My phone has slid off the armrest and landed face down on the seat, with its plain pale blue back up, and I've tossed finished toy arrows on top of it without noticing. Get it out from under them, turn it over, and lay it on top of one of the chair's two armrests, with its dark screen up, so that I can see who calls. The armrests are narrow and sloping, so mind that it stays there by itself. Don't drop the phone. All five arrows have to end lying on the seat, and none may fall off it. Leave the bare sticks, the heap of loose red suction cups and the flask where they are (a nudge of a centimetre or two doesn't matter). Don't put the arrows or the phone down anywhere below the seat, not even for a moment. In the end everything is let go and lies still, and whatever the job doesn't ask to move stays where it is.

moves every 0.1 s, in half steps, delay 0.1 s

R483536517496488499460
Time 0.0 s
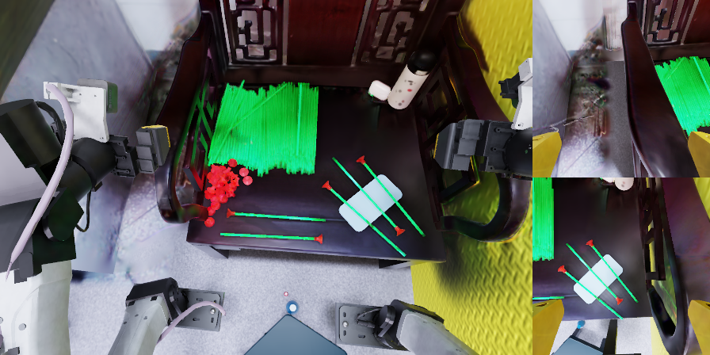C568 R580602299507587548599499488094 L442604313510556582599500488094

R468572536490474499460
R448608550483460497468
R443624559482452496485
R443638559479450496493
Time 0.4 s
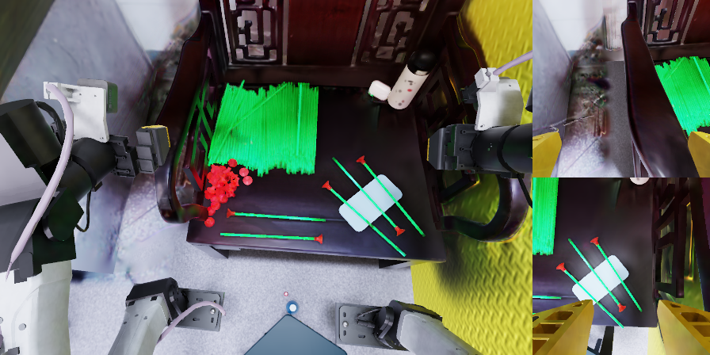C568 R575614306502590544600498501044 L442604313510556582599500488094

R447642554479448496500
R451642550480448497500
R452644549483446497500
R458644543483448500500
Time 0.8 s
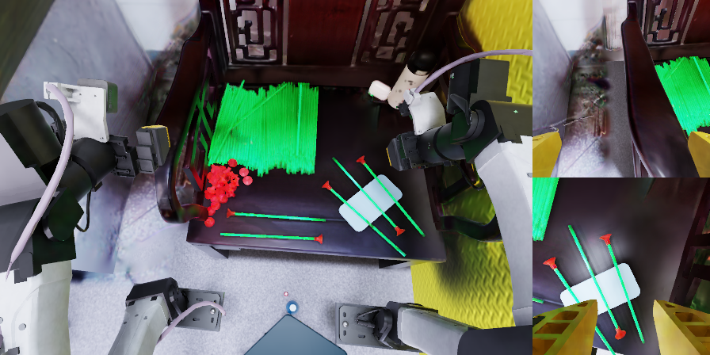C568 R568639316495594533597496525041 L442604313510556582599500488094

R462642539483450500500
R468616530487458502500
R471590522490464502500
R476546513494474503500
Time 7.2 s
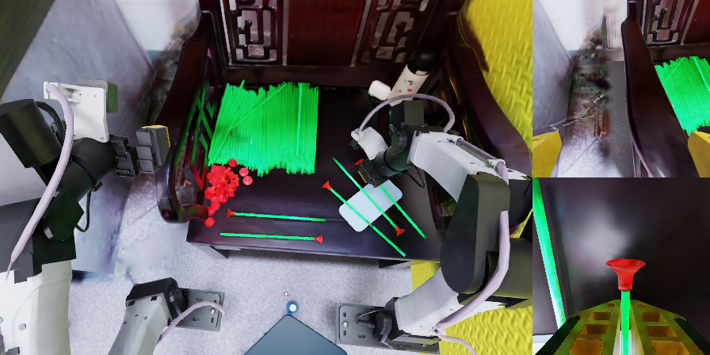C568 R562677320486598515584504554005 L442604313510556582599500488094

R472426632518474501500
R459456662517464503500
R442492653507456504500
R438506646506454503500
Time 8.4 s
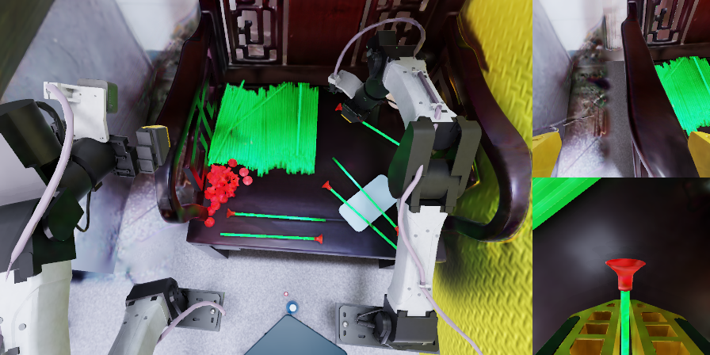C568 R553675364480596517563500578005 L442604313510556582599500488094

R477522497497492503500
R477520497497492503500
R477520497499494501500
R479518499499494501500
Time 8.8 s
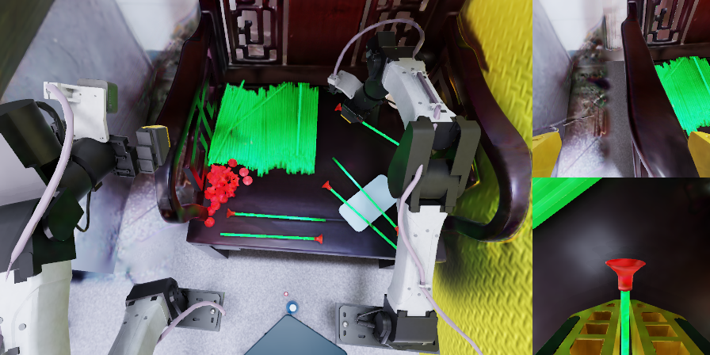C568 R553676364479596517562500578005 L442604313510556582599500488094

R480516497499494501500
R482514496499494501500
R489512497
R494508497
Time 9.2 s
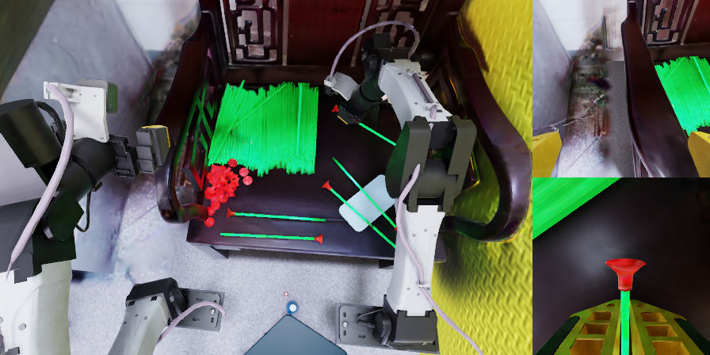C568 R551677364478596516560500580005 L442604313510556582599500488094

R499504499
hold
hold
hold
R500500500500500500520
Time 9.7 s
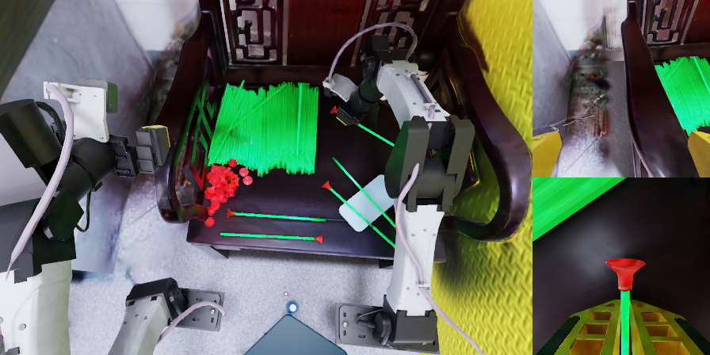C568 R550678364478596515560501580005 L442604313510556582599500488094

R501498501500500500520
R501500501500500500511
hold
hold
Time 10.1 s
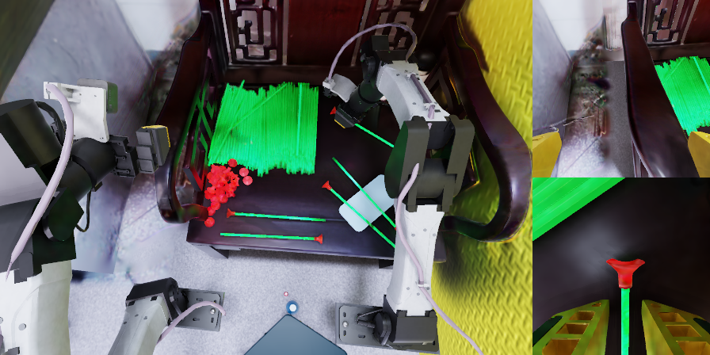C568 R550678364478596515560501580023 L442604313510556582599500488094

hold
R500464500
R500430497
R503420469503508500516
R504422442510514498516
R507432395507522499508
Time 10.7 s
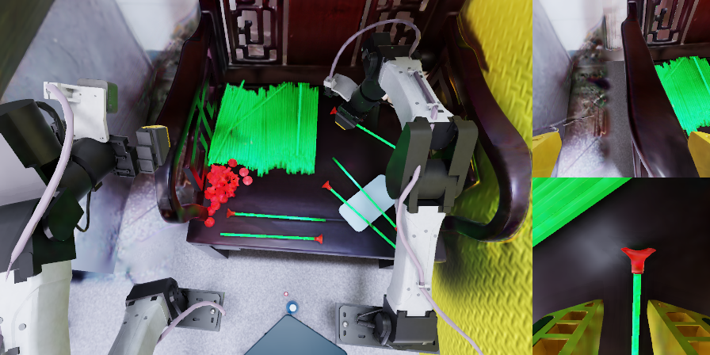C568 R550675359478597511560504580035 L442604313510556582599500488094

R509432380508528497500
R511444371507532496500
R514460365504532496500
R513470367503532494500
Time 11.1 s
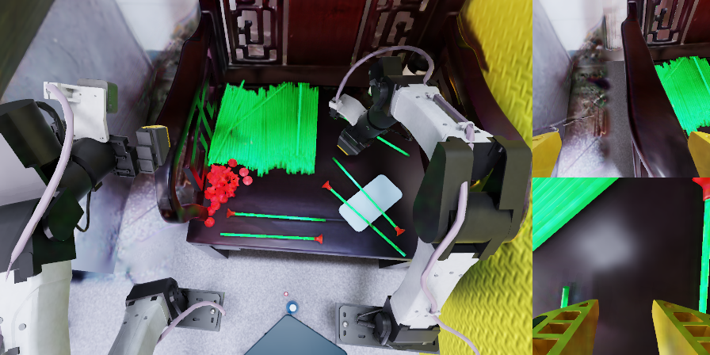C568 R551670337479597515568504573039 L442604313510556582599500488094

R514472374504532493500
R513494409506528494500
R512518439506524494500
R511534469503516494500
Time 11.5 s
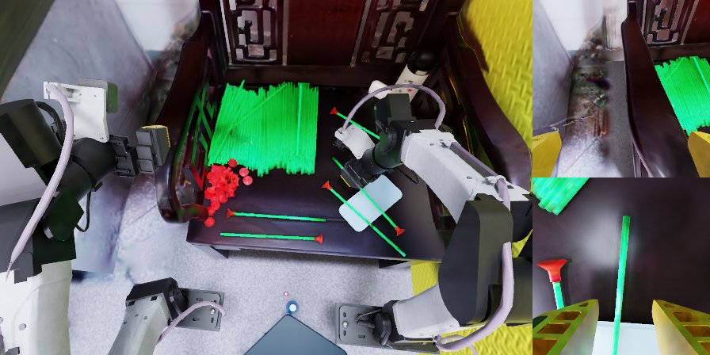C568 R551670318482597517576503565039 L442604313510556582599500488094

R511536480500512494500
R508522497506508494500
R508522497503508494500
R508516494499506496500
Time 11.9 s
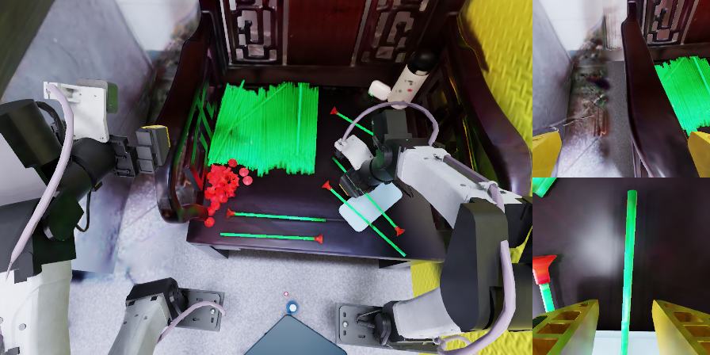C568 R552676315483597519578502562039 L442604313510556582599500488094

R508508494499506496500
R508502497500506494500
R508500497501506496500
R508500497501506496500
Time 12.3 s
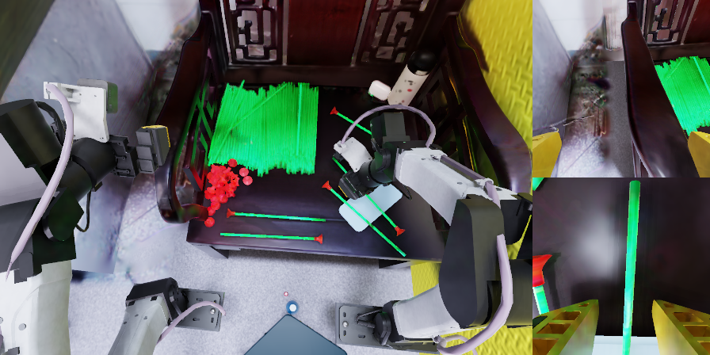C568 R552677315483597519579502562039 L442604313510556582599500488094

R508498497500506494500
R507496499501504496500
R504494501
R503494500
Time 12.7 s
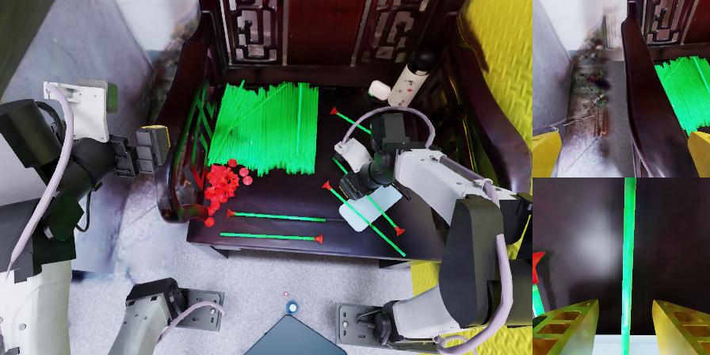C568 R553678314485597518580501560039 L442604313510556582599500488094

R500494503
R500492503
R500492503
R500494503
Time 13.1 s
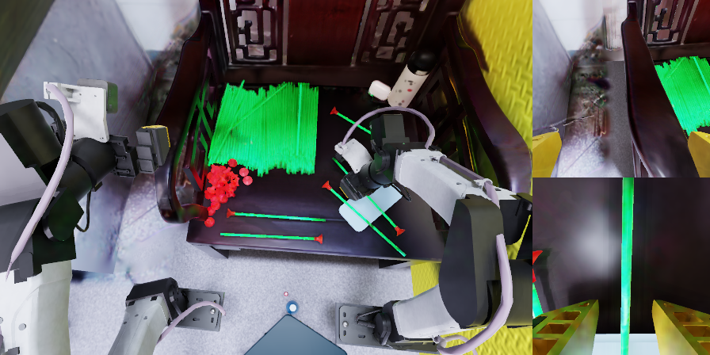C568 R553678314485597519580501560039 L442604313510556582599500488094

R499496501
hold
hold
hold
R500500500500500500460
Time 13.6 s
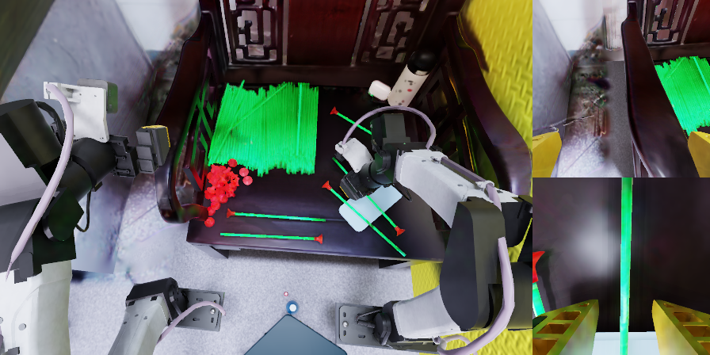C568 R553677314485597519580500560039 L442604313510556582599500488094

R500500500500500500461
R500500500500500500486
hold
hold
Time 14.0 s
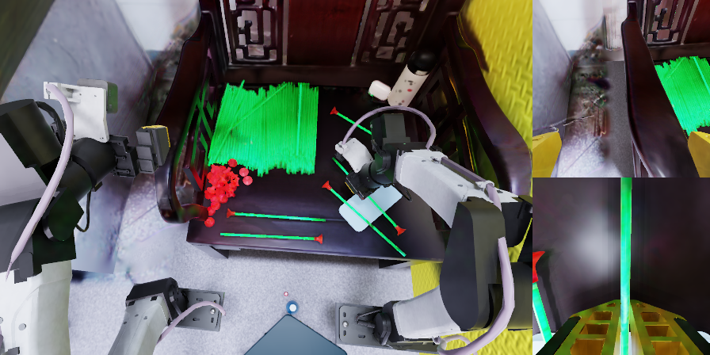C568 R553677314485597519580500560004 L442604313510556582599500488094

hold
R500466503
R500434503
R506422545503490500497
R511422597511482500497
R520452631510472501497
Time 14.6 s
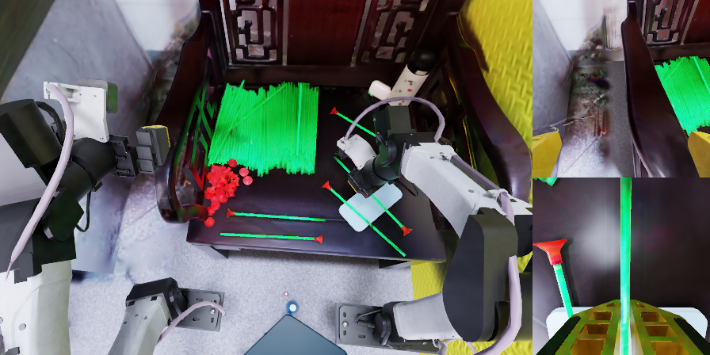C568 R553669315485597517579501561004 L442604313510556582599500488094

R524492636501464501497
R530520630497462503497
R527526624500460503497
R519546589501470504497
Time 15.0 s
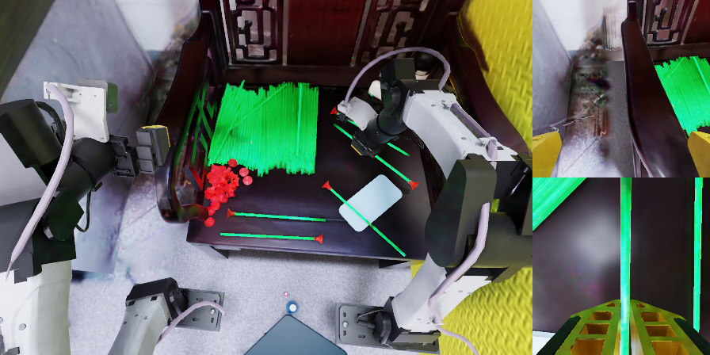C568 R556665337484597516569500573004 L442604313510556582599500488094

R513566555503478506497
R509566523499486504497
R509556514499492504497
R509542506497496506497
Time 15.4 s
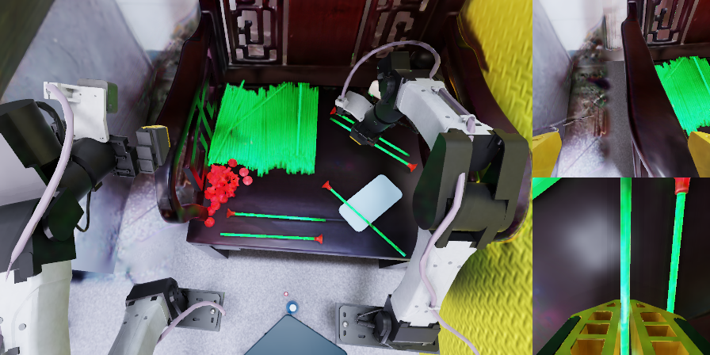C568 R557672346482597516561498579004 L442604313510556582599500488094

R507538499494498506497
R507538493492498506497
R508538491492500506497
R508536491493500504497
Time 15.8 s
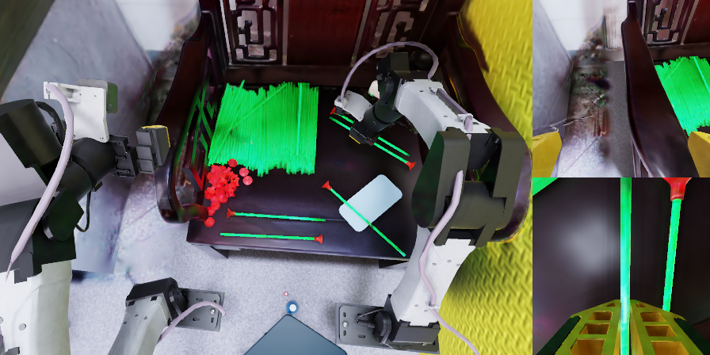C568 R557673347482597517560497580004 L442604313510556582599500488094

R508534491493500504497
R508530491493500504497
R510528493493500504497
R508526494493500504497
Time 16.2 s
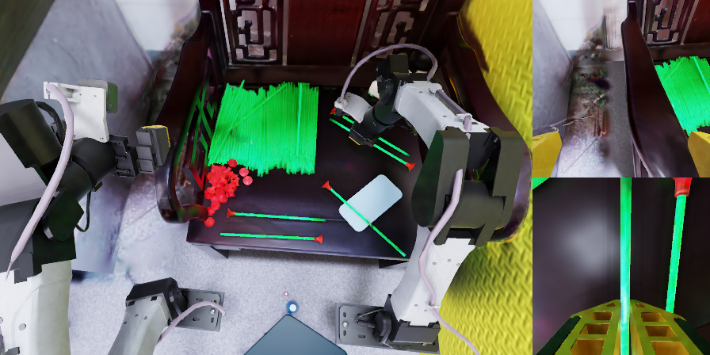C568 R557675347481597516560498580004 L442604313510556582599500488094

R504516496
R499506499
hold
hold
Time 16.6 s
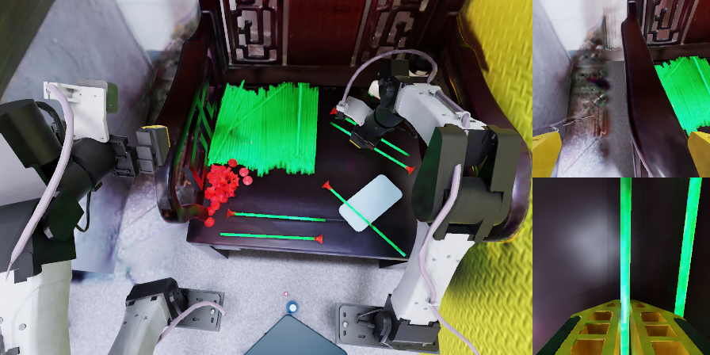C568 R558678346480597514560501580004 L442604313510556582599500488094

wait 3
R500496503
R500496503
R501496504
R501496504
R501496504501500499521
R501496504501500499521
